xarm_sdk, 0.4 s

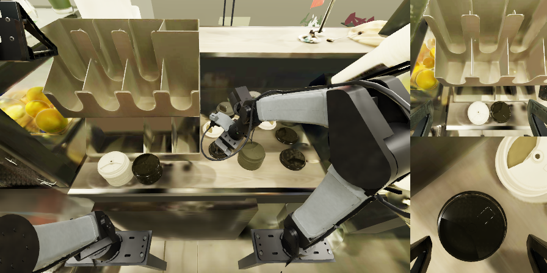R 328 -88 47, 25 32 -92, 81 -59 1, 98. L 206 289 439, 79 1 -61, 1 -100 0, 98. Camera -74 -3 548, 66 -2 -75, -1 -100 1
right.set_servo_cartesian([327.8, -87.9, 47.3, 179.1, -23.7, 54.4])
right.set_gripper_position(846)
left.set_servo_cartesian([206.3, 288.9, 438.6, 179.9, -52.6, 0.5])
left.set_gripper_position(850)

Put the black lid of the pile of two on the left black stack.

right.set_servo_cartesian([325.9, -76.5, 18.4, 179.7, -23.7, 52.6])
right.set_gripper_position(850)
left.set_servo_cartesian([206.3, 288.9, 438.6, 180.0, -52.5, 0.5])
